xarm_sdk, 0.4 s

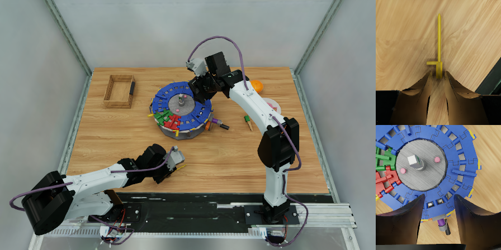R 439 -27 192, 44 55 -71, 78 -63 0, 49. L 158 105 18, 31 -53 -79, -87 -50 -1, 21. Camera -142 -3 941, 50 2 -86, 2 -100 -2
right.set_servo_cartesian([439.0, -26.7, 191.9, 179.9, -44.5, 51.2])
right.set_gripper_position(479)
left.set_servo_cartesian([157.7, 105.1, 18.2, -179.6, -37.8, -60.6])
left.set_gripper_position(199)

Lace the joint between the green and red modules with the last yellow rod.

right.set_servo_cartesian([439.1, -26.8, 191.8, 179.9, -44.4, 51.3])
right.set_gripper_position(484)
left.set_servo_cartesian([157.1, 105.8, 43.0, -179.6, -37.6, -60.5])
left.set_gripper_position(0)
